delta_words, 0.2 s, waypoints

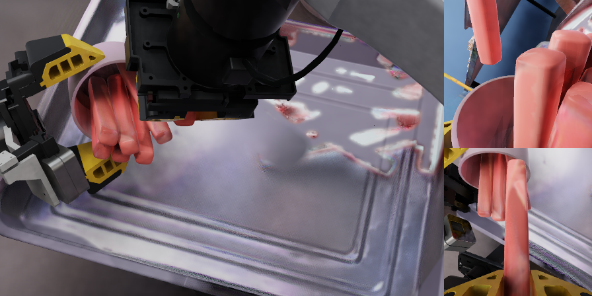R -53 384 251, -33 93 12, 94 31 16, 16. L -137 483 322, 91 0 41, 20 87 -45, 84. Camera 845, -5 87 49, 100 6 0

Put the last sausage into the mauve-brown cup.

R left 17 down 7 near 6 tipnear 3 close 4 L right 5 down 4 away 4 tipnear 1 cw 1 close 10
